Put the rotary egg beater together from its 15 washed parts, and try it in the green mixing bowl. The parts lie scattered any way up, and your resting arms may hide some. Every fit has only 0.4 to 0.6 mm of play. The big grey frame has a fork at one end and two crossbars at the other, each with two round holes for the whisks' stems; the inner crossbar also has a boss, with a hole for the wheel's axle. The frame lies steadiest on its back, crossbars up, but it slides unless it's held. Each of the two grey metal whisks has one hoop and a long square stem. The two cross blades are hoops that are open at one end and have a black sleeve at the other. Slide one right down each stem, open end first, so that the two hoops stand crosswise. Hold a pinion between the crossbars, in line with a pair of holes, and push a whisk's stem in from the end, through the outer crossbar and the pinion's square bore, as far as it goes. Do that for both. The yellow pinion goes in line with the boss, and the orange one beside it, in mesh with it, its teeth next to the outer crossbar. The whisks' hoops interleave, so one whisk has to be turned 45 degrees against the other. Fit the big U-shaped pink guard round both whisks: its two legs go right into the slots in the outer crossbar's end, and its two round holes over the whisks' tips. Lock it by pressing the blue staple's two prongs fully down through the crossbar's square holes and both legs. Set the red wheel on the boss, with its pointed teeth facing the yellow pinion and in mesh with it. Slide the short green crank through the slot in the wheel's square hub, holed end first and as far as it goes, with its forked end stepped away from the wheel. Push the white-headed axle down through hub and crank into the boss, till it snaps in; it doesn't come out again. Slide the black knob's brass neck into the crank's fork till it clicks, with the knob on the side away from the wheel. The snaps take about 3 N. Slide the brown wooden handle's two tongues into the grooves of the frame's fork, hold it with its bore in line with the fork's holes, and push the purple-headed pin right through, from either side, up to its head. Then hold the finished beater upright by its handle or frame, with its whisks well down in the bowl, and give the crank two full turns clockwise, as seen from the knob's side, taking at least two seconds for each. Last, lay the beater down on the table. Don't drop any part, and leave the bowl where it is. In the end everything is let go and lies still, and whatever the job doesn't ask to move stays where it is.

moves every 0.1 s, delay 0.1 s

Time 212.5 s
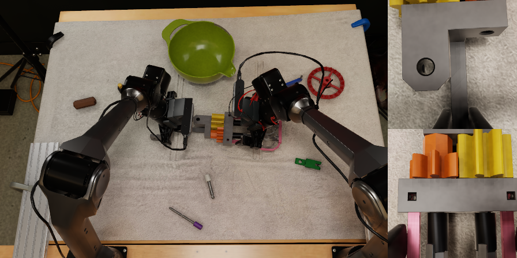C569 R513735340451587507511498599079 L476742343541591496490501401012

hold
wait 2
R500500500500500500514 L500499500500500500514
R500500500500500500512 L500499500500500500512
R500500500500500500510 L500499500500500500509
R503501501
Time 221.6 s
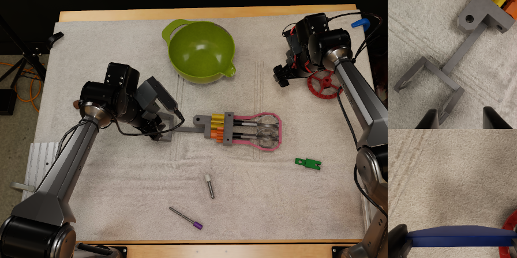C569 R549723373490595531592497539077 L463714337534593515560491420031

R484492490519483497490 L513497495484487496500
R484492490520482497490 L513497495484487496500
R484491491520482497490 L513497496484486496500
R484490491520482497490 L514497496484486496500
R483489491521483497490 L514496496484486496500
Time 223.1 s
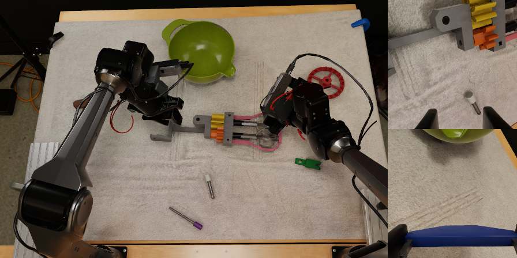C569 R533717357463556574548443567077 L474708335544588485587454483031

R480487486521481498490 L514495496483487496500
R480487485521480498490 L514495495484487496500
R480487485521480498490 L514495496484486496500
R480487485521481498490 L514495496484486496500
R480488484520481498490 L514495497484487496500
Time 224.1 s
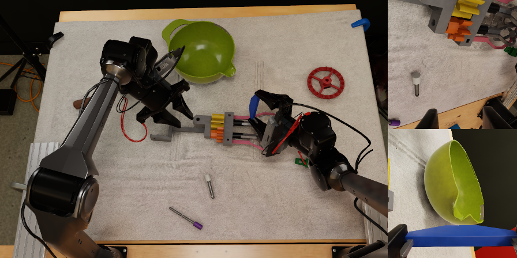C569 R520711346431521569515410542077 L482703334559576473580451534031

R482494481519480497490 L514494497484487496500
R482494481519480497490 L514495498484487496500
R482495480519481497490 L514495498484487496500
R483495481519481497490 L514496498484487496500
R483496480519481497490 L514497498484487495500
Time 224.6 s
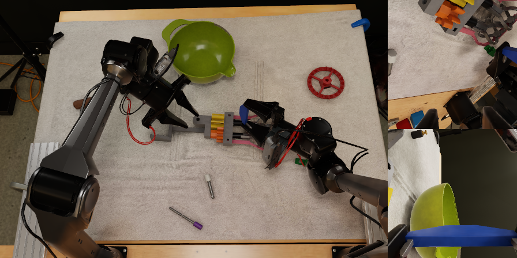C569 R514708340417508555503402520077 L486700334567569472569457558031

R483496480519481497490 L514497497484486496500
R484496481519481497490 L513496497484487496500
R485495482518483498490 L512495497486488496500
R487495487515486498490 L510494497489491496500
R489495490513488499490 L509494497492493496500
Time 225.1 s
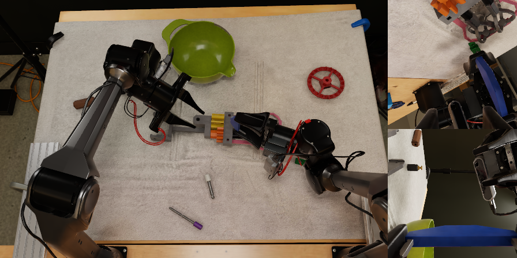C569 R509707333407502536497400497077 L489700334574561472555468577031

R490495491511490499490 L508494497493494497500
R490496491510490499490 L508494497493495497500
R490496491510490499490 L508494497493495497500
R492497494507492499490 L507496497495497498500
R493498494507492499490 L506496497495497498500
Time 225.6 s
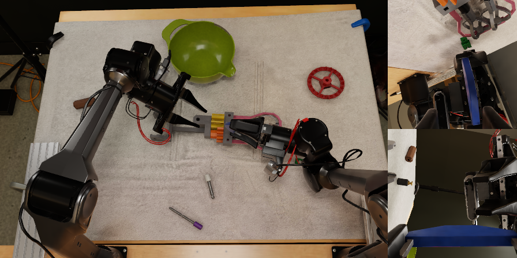C569 R506705330403500526496402483077 L491699334577558474548474584031

R493498494507492499490 L506496497495497498500
R494499495506493500490 L506496497496498497500
R495499496503495500490 L505496497497499498500
R496500498502497500490 L504497497
R496499498502497500490 L504497497
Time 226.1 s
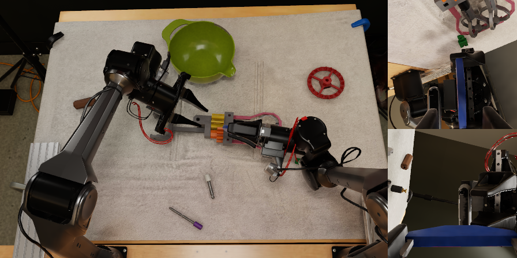C569 R505705328402499520496403477077 L492699334579556475544477587031

R497499499 L504497497
R497499499 L503497497
R498499499 L502498498
hold
hold
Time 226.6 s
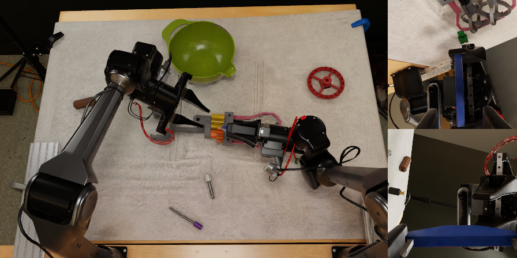C569 R504704328402499518497403476077 L493698334579555474545477586031

hold
hold
L509506498
L516511496501500500500
L520513495
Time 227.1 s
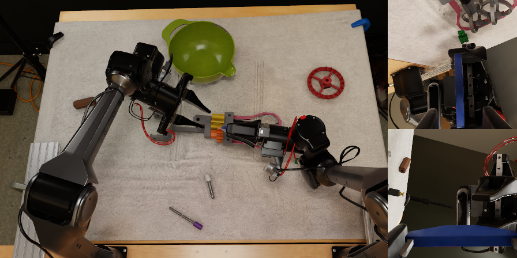C569 R504704328402499518497403476077 L494699333579555474545477586031

L514510498
L511508500
L509507500
L510507499
L509507499
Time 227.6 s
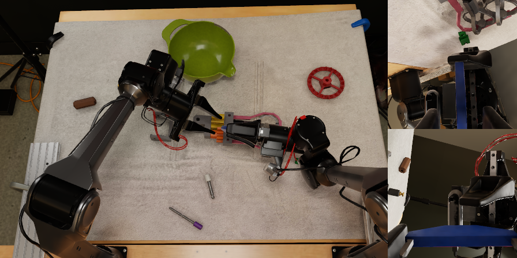C569 R504704328402499518497403476077 L500703331579555474545477586031

L508506500
L507506501
L506506500
L505506501
L503505501
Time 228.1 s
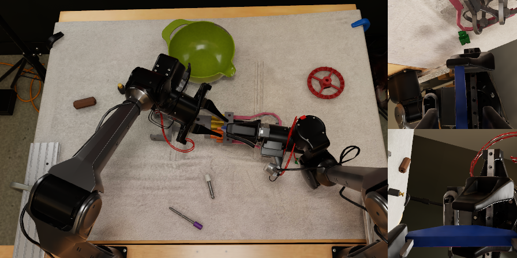C569 R504704328402499518497403476077 L503704330580554473545477586031

L501504502
L500503502
L499503502
L499503502
L499502503
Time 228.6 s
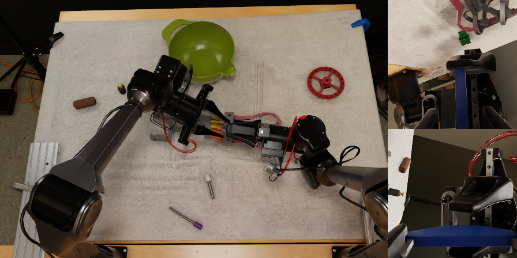C569 R504704328402499518497403476077 L504705330580554473545477586031

L499502502
hold
hold
hold
hold
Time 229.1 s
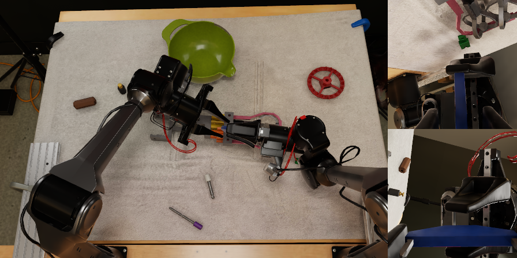C569 R504704328402499518497403476078 L504705330579556474545477586031

L500500500500500499469
L500500500500500499469
L500500500500500499483
L500499500500500500493
L500499500500500500493
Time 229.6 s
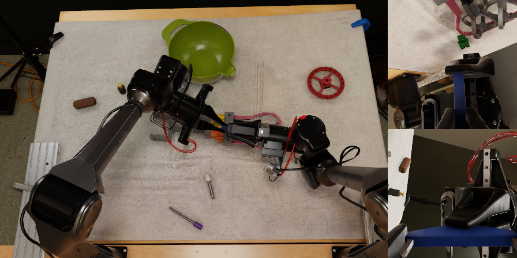C569 R504704328402499518497403476078 L504706330579556475545476586007

L500500500500500500494
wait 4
R500500500500500500514
R500500500500500500512
R500500500499500500510
hold
hold
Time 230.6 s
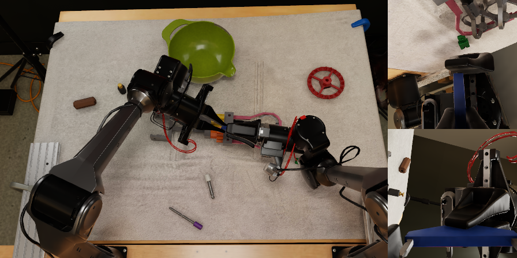C569 R504704328402499518497403476088 L504706330579556475545476586007

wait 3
R509501499
R516501497
R520501496
R516501495
R513502495
R512502496
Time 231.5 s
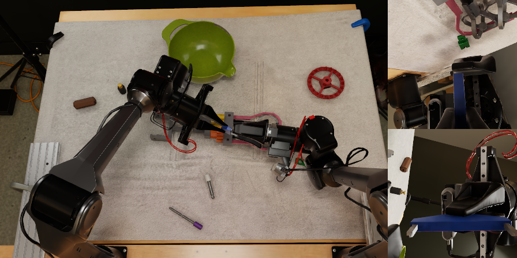C569 R508704327402499517497403476088 L504706330579556475544476586007

R513502496
R513501496
R512501495
R512501495
R511502495
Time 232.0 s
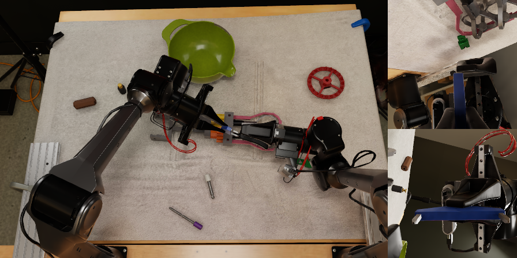C569 R512704327402498517497403476088 L504706330579556475544476586007

R508501496
R505501497
R503501497
R503502497
R503502497
R503502498
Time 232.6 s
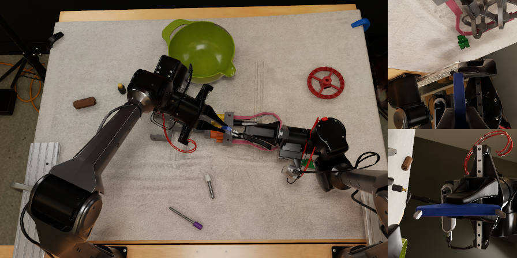C569 R514704326401498517497403476088 L504706330579556475544476586007

R502501498
hold
hold
hold
hold
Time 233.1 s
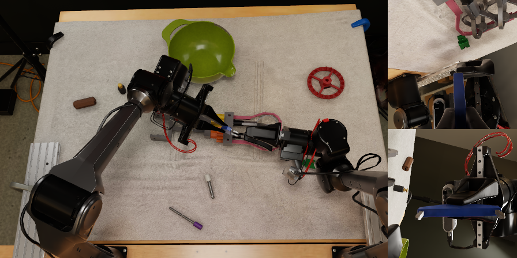C569 R514705325402498517497403476088 L504706330579556475544476586007

R501500502499501500500 L500501501503502501493
R501500503498502500500 L501501502506503503493
R503499506494503500500 L501503504511505507493
R503499509491504500500 L502505505516507510493
R505499512487506500500 L503506507519508513493
R505499515486508500500 L503506507520509513493
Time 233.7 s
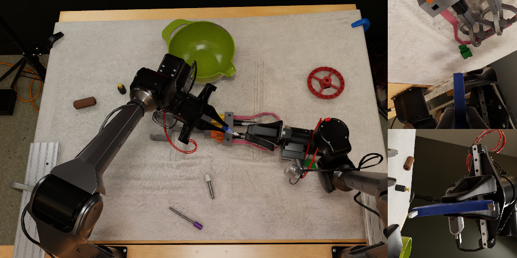C569 R515704326402499519497402482088 L504707331574564477551469580007

R506497517485509500500 L502506508520509514493
R506497518485510501500 L502506508520510514493
R507496519485510501500 L501506508520510514493
R507496519485510501500 L501506508520511514493
R508496518486510501500 L501506508520511514493
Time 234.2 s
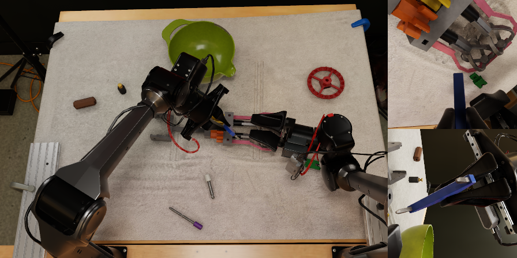C569 R518704330404503528497400503088 L505710333558580488567460562008

R508496517486510501500 L501505509520511514493
R508496517486510502500 L502505509520511514493
R509496517486510502500 L502505510520511514493
R509496516486510502500 L502504511520511514493
R510496515486510501500 L503503512520511514493
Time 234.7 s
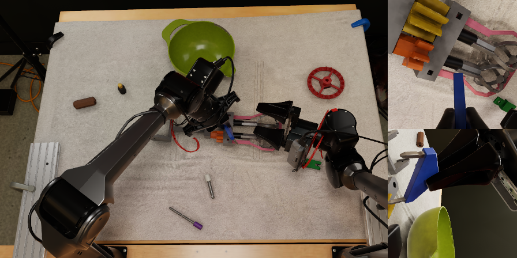C569 R521703335408508538501403523088 L505713334541591502583462540008

R510496514486510501500 L503503512520511514493
R510496514486511502500 L503503512520511514493
R511496514486511502500 L503504512520510515493
R511496513486511502500 L503506512519510515493
R511496512487511502500 L502507511519510516493
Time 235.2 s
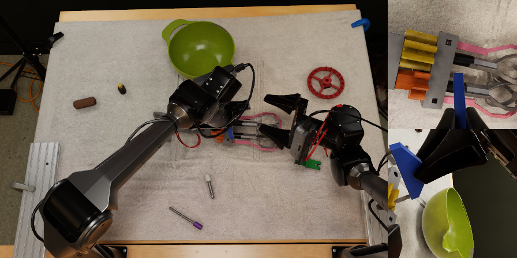C569 R525703338413514547507409541088 L507714337526594521594470516007

R512497512487511502500 L501509510518510517493
R512497511487511502500 L501510510518510518493
R512496511487511502500 L501511509518510518493
R511496509489509502500 L501513508515508515493
R509496508492508501500 L501514507512506512493
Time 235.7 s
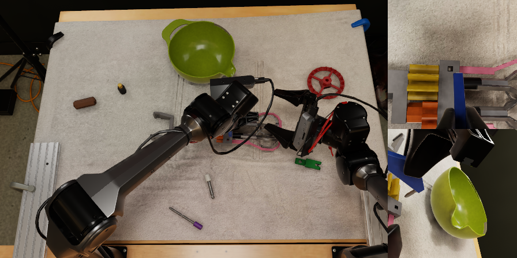C569 R530703340419521554517419556088 L508716340512591541599489496007

R507496507494507501500 L501514507509504510493
R505496507496505500500 L500511506506503507493
R504496507498504500500 L500511504504501505493
R503496506499503500500 L500512503502500503493
R503495506499503500500 L500513502502500503493
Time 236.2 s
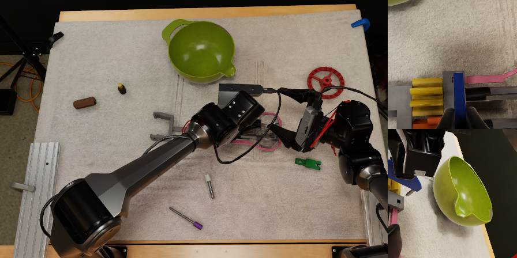C569 R532703341421524557521424561088 L508719341506587549599499490008

R503495506499503500500 L499512502
R502496506 L499509502
R502496506 L500506502
R501495506 L500505502
R501495505 L500505502
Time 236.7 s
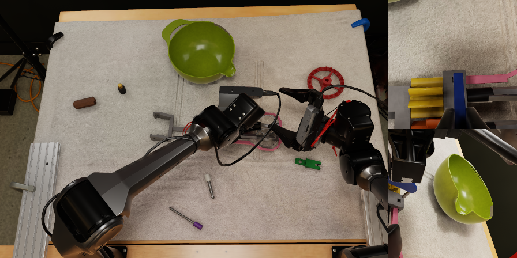C569 R532703341422525558522425562088 L508722341505587549599499490007

R501497504 L500504502
R500498502 L500502501
hold
hold
hold
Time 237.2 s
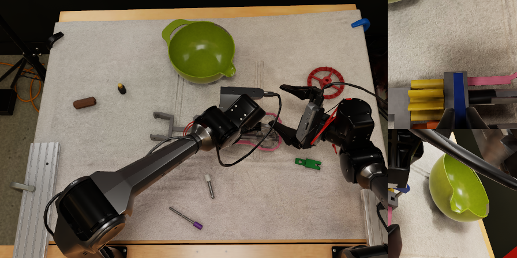C569 R533702342423525559523425562088 L508723342504586550599501490007

hold
L498502501
L497504502
L497505502
L497504502
L498503502
L498502501
L498502501
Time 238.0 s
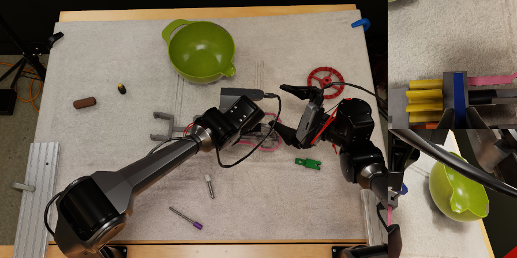C569 R533702342423525559523425562088 L508724342504586550599501489007

L498502501
L497503502
L498503501
L499502501
L499502500
L499504500
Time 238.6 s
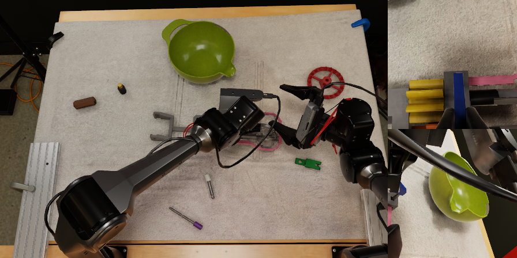C569 R533702342423525559523425561088 L508725342504586550599501489007

L499507500
L499509500
L500507500
L500508499
L499509499
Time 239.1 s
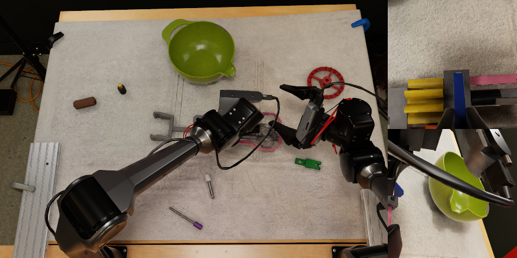C569 R533702342423525559523425561088 L507727342505586551599501490007

L499511499
L499509499
L500508499
L500509499
L499509499
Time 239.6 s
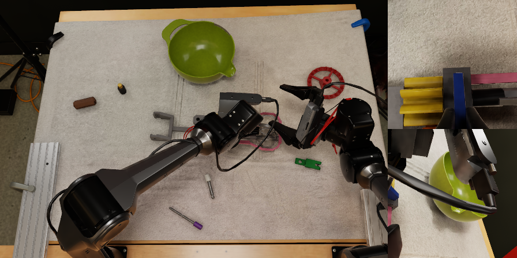C569 R533702342423525559523425561088 L507729342505586551599501489008

L499508499
L500500500
L500500500500500500493
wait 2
L499504499
L499507498
L499509498499500501493
L500500500500500500493
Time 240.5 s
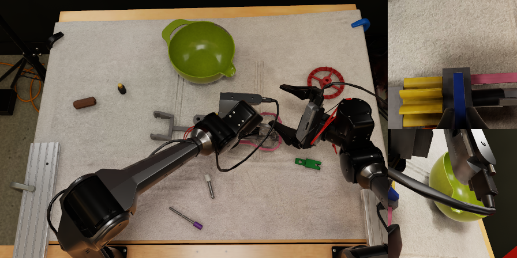C569 R533702342423525559523425561088 L507729342505586551599501489007

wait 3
L500501500
L500502499
hold
L500502499
L499502499
L499503499
L499503499
L499503499499500500493
L499504499
L499504498
L499504498
L499504498
L499505498
L499505497498500501493
L499505497
L499506497
L499506497
L499506497
L499506497
L499507497
L499507497
L499507497
L499507497498501501493
L499507497
L498507497
L498507497
L498508496
L498508496497500502493
L498508496497500502493
L498508497
L498508497
L498508496
L498508496
L498508497
L498508497
L498508496
L498508496
L498508496498501502493
L498509496497501502493
L498509496497501502493
L498509496497501502493
L497510495497501502493
L497510495497501502493
L497510495497501502493
L497511495497501502493
L497511495497501502493
L497511494496501502493
L497512494496501502493
L497512494496501502493
L497512494496501502493
L497512494496501502493
L497513493496501502493
L497513493496501502493
L497514493496501502493
L496514493496501503493
L496514493496501503493
L496514493496501503493
L496515492495501503493
L496515492495501503493
L496515492495501503493
L496516492495501503493
L496516492495501503493
L496516491495501503493
L496516491495501503493
L496516491495501503493
L496516491495501503493
L496516492495501503493
L496516492495501503493
L496516491495501503493
L496516491495501503493
L496516491495501503493
L496516491495501503493
L499508496498501501514
L501499501501500500510
L501499500501500500507
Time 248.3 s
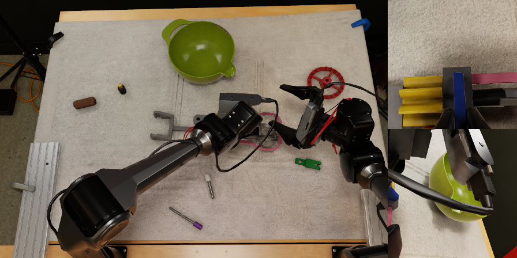C569 R533702342423525559523425561088 L507731341505586550599501489014

L503492502
L504486498
L504480495
L502473488499500498500
L499467483496500498500
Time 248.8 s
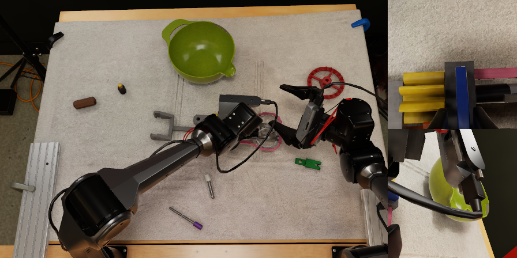C569 R533702342423525559523425561088 L507731340503587549599502490017

L494474480490498497500
L491483480486496496500
L488492478481493495500
L485497477479492496500
L486495477479491495500
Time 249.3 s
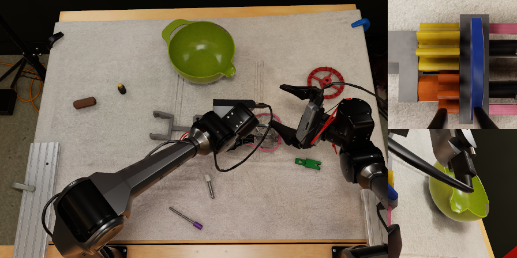C569 R533702342423525559523425561088 L502730331500595531600501495017

L487495476479491495500
L489493476480490496500
L491491478482491496500
L495490484486493497500
L496490487489494497500
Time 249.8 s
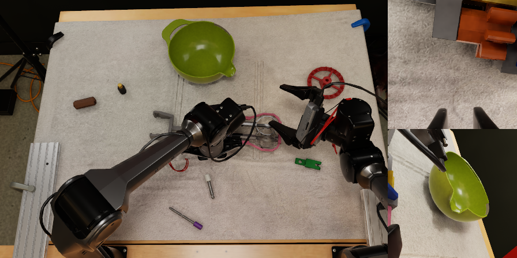C569 R533702342423525559523425561088 L496732320500600502600500509017

L498489489491494497500
L498489491492494498500
L499489493493495498500
L499489494494496498500
L500489494494496497500
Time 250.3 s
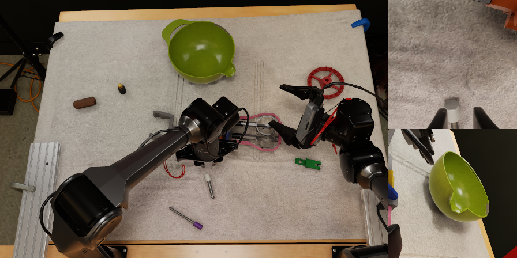C569 R533702342423525559523425561088 L493731315500599488599502517017

L500489494494496497500
L500489496495496497500
L502489499497498498500
L503490501
L503490502
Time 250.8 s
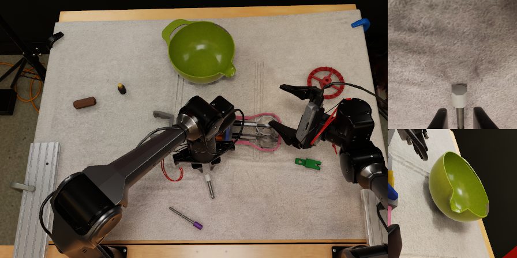C569 R533702342423525559523425561088 L492731312501598480598503521017

L503490503
L504490503501500497500
L503491503
L502493502
L501495501
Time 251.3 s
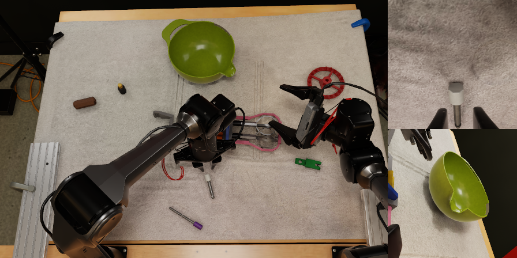C569 R533702342423525559523425561088 L493730313502598480598503522017

L501496501
L501497501
hold
hold
hold
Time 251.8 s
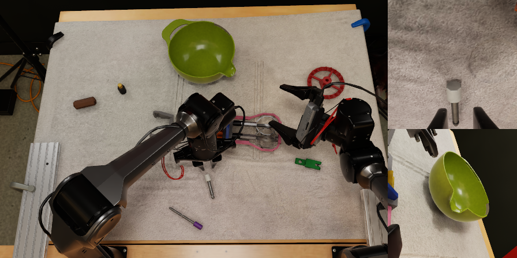C569 R533702342423525559523425561088 L493729313503598481598501522017

hold
L499511498501500500512
L499520496501500501512
L499525494501500501506
L499521496
L500520496
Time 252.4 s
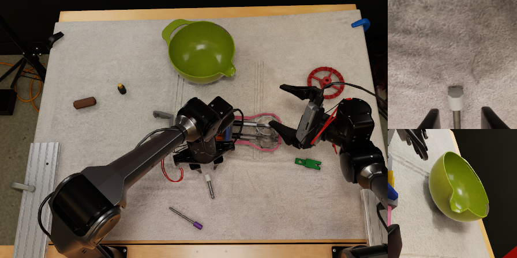C569 R533702342423525559523425561088 L493732312504598481598500522029

L500519496
L499520496
L499520495
L499519495
L499519495
